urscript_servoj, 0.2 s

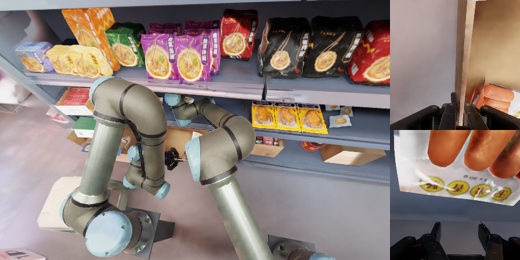R joints 123 -21 52 -173 -116 19, 810 248 51, 83 3 -56, -4 100 0, 60. L joints 73 -34 149 -233 -114 74, 376 219 -117, 29 -50 -81, 94 0 34, 7. Camera 71 0 761, 51 16 -85, 17 -98 -9
servoj([2.1481, -0.3682, 0.9123, -3.0220, -2.0255, 0.3350]) # right
rq_move(82) # right
servoj([1.2761, -0.5885, 2.5971, -4.0589, -1.9868, 1.2836]) # left
rq_move(234) # left

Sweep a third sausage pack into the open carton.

servoj([2.1485, -0.3654, 0.9082, -3.0199, -2.0256, 0.3352]) # right
rq_move(83) # right
rq_move(255) # left
